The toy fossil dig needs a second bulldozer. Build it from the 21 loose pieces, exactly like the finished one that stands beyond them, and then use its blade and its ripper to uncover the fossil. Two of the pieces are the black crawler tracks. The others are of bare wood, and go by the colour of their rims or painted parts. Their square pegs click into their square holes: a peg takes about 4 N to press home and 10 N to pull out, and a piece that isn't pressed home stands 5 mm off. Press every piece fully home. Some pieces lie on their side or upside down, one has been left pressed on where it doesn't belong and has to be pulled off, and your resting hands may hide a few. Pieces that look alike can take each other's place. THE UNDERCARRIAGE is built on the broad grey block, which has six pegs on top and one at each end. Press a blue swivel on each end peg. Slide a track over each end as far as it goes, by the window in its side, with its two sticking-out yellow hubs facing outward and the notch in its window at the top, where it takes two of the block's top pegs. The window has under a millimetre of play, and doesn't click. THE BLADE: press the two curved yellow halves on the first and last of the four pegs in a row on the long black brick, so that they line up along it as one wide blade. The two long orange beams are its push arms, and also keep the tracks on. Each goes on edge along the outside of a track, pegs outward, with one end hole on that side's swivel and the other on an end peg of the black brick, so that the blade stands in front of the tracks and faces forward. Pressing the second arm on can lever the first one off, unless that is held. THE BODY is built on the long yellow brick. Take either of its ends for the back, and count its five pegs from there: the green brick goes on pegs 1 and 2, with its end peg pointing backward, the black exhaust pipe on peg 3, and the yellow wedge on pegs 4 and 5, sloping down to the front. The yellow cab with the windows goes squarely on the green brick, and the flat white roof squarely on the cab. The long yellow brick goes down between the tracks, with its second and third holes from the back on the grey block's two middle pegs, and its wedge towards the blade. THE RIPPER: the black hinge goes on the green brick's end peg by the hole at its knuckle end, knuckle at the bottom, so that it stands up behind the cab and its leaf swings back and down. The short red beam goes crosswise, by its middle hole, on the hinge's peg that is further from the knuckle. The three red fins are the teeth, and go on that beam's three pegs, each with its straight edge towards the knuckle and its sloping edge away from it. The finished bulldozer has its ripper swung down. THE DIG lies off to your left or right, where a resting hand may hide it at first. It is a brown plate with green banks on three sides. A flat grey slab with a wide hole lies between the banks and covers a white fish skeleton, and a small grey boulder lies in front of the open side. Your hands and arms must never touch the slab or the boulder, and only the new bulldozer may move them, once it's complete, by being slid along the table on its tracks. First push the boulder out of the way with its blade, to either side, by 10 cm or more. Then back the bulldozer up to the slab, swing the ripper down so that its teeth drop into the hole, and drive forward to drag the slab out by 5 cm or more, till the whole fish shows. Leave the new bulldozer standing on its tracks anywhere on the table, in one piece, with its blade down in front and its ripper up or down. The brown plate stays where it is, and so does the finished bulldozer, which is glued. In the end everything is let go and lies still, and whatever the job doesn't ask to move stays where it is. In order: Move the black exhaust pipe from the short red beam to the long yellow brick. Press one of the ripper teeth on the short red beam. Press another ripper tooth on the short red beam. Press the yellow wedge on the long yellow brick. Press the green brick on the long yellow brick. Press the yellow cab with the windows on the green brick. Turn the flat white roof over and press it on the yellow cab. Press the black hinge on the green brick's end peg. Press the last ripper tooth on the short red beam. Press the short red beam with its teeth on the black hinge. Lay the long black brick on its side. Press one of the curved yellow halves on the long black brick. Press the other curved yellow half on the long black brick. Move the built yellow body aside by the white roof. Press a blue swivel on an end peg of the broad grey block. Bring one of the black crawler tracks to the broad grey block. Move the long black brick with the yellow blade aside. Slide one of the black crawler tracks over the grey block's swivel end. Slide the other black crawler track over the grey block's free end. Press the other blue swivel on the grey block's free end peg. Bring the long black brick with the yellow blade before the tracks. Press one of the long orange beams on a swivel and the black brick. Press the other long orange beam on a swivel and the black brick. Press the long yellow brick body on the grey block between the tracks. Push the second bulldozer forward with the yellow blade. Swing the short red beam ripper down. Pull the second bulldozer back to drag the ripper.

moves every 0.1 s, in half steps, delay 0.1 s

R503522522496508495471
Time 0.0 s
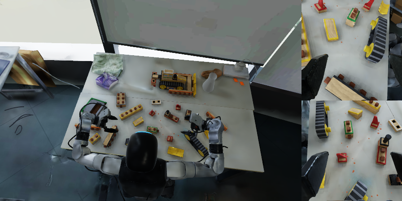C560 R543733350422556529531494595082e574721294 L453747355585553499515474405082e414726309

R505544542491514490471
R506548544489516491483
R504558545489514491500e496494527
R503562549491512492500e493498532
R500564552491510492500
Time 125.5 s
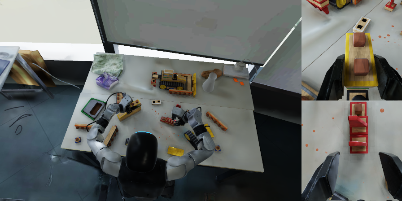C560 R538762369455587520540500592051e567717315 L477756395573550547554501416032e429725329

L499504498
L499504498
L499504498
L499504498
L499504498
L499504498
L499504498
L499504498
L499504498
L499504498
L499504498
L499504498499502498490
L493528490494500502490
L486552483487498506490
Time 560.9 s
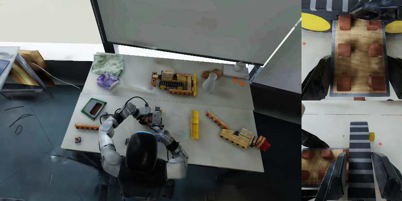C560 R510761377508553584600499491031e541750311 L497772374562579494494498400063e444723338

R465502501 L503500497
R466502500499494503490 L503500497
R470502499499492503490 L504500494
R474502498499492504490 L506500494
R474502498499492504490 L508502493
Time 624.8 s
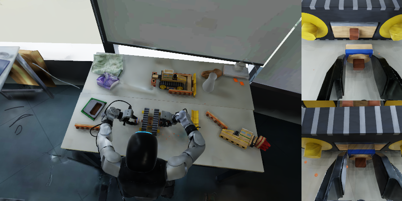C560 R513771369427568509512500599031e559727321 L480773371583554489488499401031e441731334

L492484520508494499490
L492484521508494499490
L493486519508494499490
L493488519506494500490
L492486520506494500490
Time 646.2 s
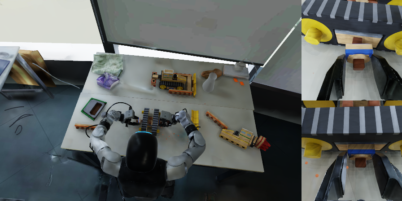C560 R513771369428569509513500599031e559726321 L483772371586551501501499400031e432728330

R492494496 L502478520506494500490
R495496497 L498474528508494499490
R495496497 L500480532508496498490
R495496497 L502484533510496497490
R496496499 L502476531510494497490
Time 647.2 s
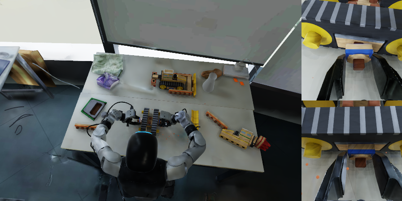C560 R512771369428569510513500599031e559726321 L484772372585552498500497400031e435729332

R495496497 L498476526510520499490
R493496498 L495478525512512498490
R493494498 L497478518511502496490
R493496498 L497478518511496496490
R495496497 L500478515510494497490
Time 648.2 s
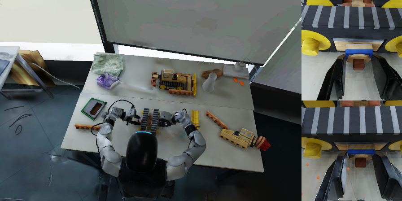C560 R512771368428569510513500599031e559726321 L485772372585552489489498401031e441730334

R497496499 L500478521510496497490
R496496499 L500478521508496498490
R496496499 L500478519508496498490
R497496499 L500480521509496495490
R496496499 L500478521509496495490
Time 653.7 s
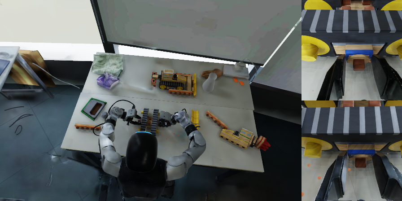C560 R512771368428569509512500599030e559726321 L486772371585551487486499401031e444731335

R522508503499506492490 L478494522506490504490
R525508505498506492490 L478494522506490504490
R524508503498506492490 L478492522506490504490
R524508503498506494490 L478494522506490504490
R522508503498506494490 L478494522506490504490
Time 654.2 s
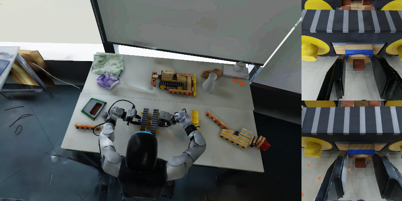C560 R512771368428569509512500599030e559726321 L486772371585551487486499401031e444731335

R522508503498506494490 L478494522506490504490
R524508503498506494490 L478494522506490504490
R511504501499502496490 L483490520507494502490
R500500500500500500490 L491488518506496500490
R500500500500500500520 L490488520507496502521
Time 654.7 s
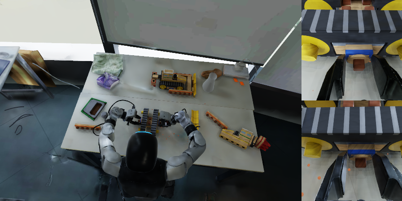C560 R512771368428569509512500599030e559726321 L486772371585551487486499401031e444731335

R503500501500500500520 L490488520507494502521
R504500501500500500517 L490490520507494502517
R507502502 L493488517506496500500
R508504504 L495488516506496500500
R508504504 L493486519506496500500
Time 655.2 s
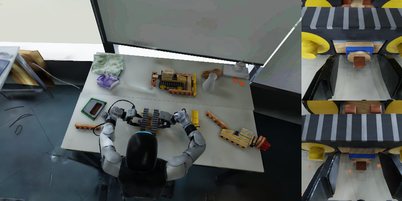C560 R511770368427568508511500599049e559726321 L485773371585551487486498401050e444732335

R508504504 L493486519508494499500
R509504501 L494486521508494499500
R509504501 L492484521508494499500
R515492501 L497488516506496500500
R521482501 L492486520506494500500
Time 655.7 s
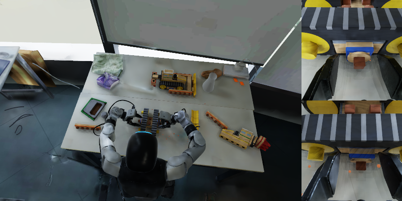C560 R511770368427568508511500599049e559726321 L485773371585551487486499401050e444732335

R523476501 L493486519506496500500
R515484501 L495488518506496500500
R513488500 L493486519508494499500
R515488500 L492482521508494499500
R517486501 L495484518506496500500
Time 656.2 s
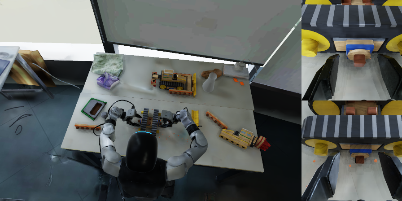C560 R514766368427568508511500599049e561724320 L485773372585552488486499401050e445732335

R515486501 L497488516504496501500
R515486501 L493488519506494500500
R515488501 L493486519508494499500
R511492503 L493486519508496499500
R509498501 L495488516506496500500
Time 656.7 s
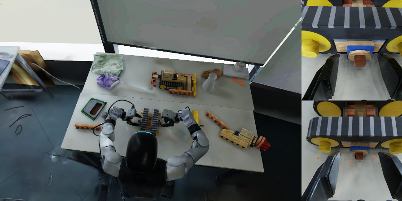C560 R516763367427568508511500599049e562722320 L485772372585551488486499401050e444731335

R507500502 L493488519506496500500
R507500502 L492486520506494500500
R509500503 L492486521506494500500
R509500503 L492484521508494499500
R507502502 L496486520508494499500
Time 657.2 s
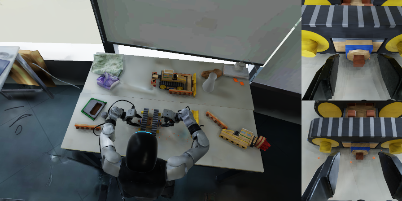C560 R516763367427568508511500599049e562722320 L485773371585552487486498401050e445732335

R508500504 L492484521508494499500
R508500504 L493484519506496500500
R509502503 L495486518506496500500
R509502503 L494486521508494499500
R509500503 L494484521508494499500
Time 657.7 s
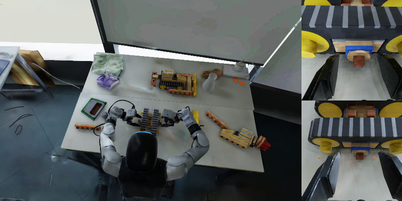C560 R516763367427568508510500599049e562722320 L485773371585552487485498401050e445732335

R508500504 L493484519508494499500
R508502504 L493486519506496500500
R508502504 L495488516506496500500
R508502504 L493488519506494500500e501494504
R508500504 L490484520508494499500
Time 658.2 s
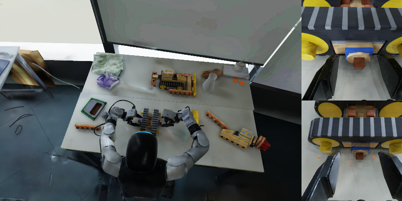C560 R516763367427568508511500599049e562722320 L485773371585552487486498401050e445732335

R508502504 L497488516506496500500
R508502504 L495486518506494500500
R507502502 L495486518506494498500
R507502502 L493486517506494498500
R507500502 L493488519506494500500
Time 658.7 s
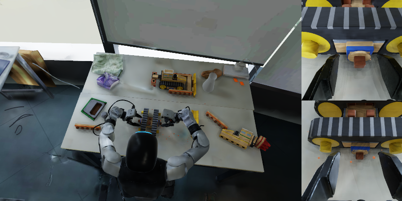C560 R516763367427568508511500599049e563722319 L485773371585552487486499401050e444731335

R507500502 L492486520508494499500
R511500501503518501516 L483472520506496498500
R513498502508534504516 L471460520506496498500
R520494498509542508509 L463448522506494498500
R522486495511542509500 L463442522508494498500
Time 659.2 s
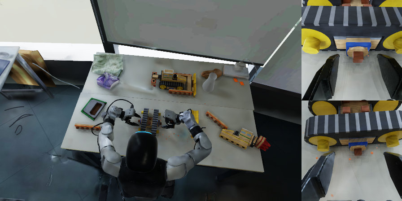C560 R518763367428567518523498597064e566722315 L482771372584553487486498401050e442729335

R531480492512542511500 L459442517508494512500
R537478490514542510500 L446442515511494528500
R537476490511538509500 L429454508510494537500
R537474492513534508500 L430466497507496534500
R534478493511528507500 L430472499507494527500
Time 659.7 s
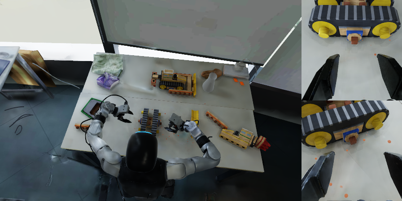C560 R526761365434561545552493585065e572719303 L470762372575566490488499401050e430719332

R535480493511526507500 L427470502509494527500
R537480492511526507500 L423472502510496524500
R542480488510528505500 L416472500510496526500
R542480488511528507500 L413474498510496524500
R543478490511528507500 L414474500510496524500
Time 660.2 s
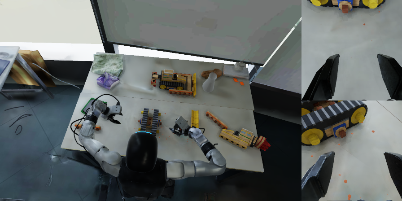C560 R533758362442555560567491574065e575713294 L455759369561579491489497401050e423711328

R543480490511528507500 L413476498510496524500
R545480490510528505500 L410478500512494525500
R544482488510528505500 L407482498512494525500
R546484487511528507500 L408482500512496525500
R546488487509530508500 L407486498510496526500
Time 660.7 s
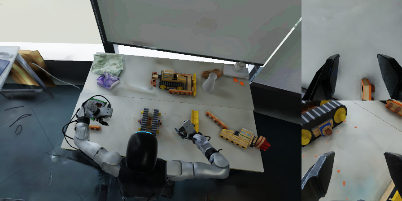C560 R544754359455548575582489556065e575703289 L436757365543590493489497401050e419707323

R548494485506530506500 L405488497511494528500
R547494483506530506500 L406492497511494528500
R552498479506532506500 L406500497513494534500
R552502479506534506500 L412506495512494536500
R544506480504528505500 L427504496510494530500
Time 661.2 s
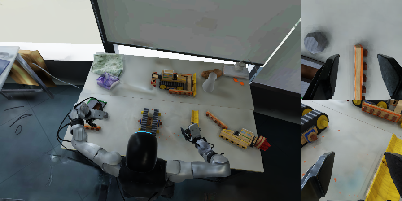C560 R553751357471539587593491535065e573698288 L418758362523597496490498400050e418706320

R542510480503530503500 L448514500509496529500
R541514478503530503500 L459518503510494530500
R535516478501528504500 L463518502509494529500
R529520478501526504500 L474506504508494518500
R524522482501526504500 L482496510509496508500
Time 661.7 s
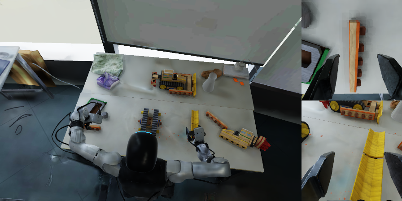C560 R562750355489532594599495513065e574699287 L410763361502600498491498400050e416705317

R521524481501524502500 L486490509508494504500
R513520483498514501500 L488488508507496502500
R510522484498514501500 L488488508507496502500
R508526485498518501500 L489488510508496499500
R508530485499520503500 L489488510508496499500
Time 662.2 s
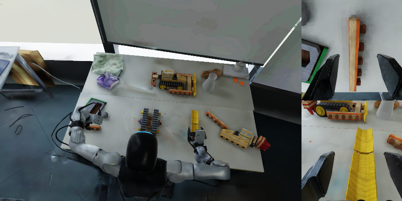C560 R565752354504527596600499496065e575704285 L409764361500600498491498400050e416705317

R503528484498516501500 L489488510509494501500
R502522487495508497500 L489488510507496502500
R500518487494502496500 L490488509507496502500
R500514487492498496500 L489488510506496500500
R498514488494498496500 L489486510508496499500
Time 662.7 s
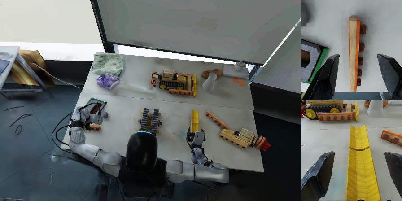C560 R566754353513525596599501486065e575710284 L409764361500600498491498400050e416705317

R498514488494498496500 L489486510508494499500
R498514488493498498500 L490488509508496499500
R498514488492498496500 L490488509509496501500
R501514489492498496500 L490488509508496499500
R500516487493498498500 L490488509506496500500
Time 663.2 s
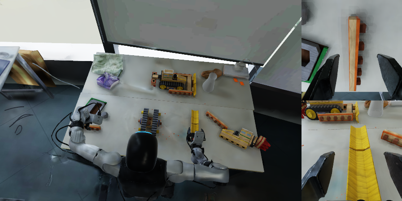C560 R566754353513525596599501486065e575710284 L409764361500600499491499400050e416705317

R500516487493498498500 L489488512506496500500
R500516487493500498500 L489488510507494502500
R503516489492500496500 L490488509509496501500
R503516489492500496500 L490488509508496499500
R500516487493498498500 L491488511508496499500
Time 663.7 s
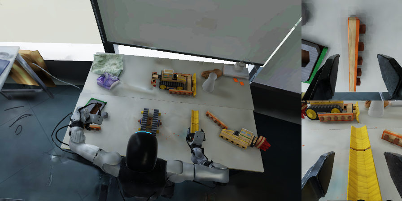C560 R566754354513525596599501487065e575710284 L409764360500600498491498400050e416705317

R502514487493498498500 L489486510508494499500
R502514487493500498500 L489488510506496500500
R503514489492500496500 L490488509506496500500
R503516489492500496500 L491488511509496501500
R500516487493498498500 L490488509509496501500
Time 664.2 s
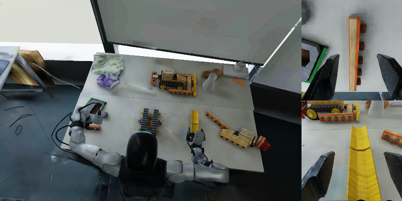C560 R566754354513525596599501487065e575709284 L409764361500600498491498400050e416705317

R500516487493498498500 L490488509508496499500
R502516487493500498500 L489486510506494500500
R502516487492500496500 L489486510506494500500
R502516487492500496500 L489488510507496502500
R502516487493500498500 L489488512509496501500
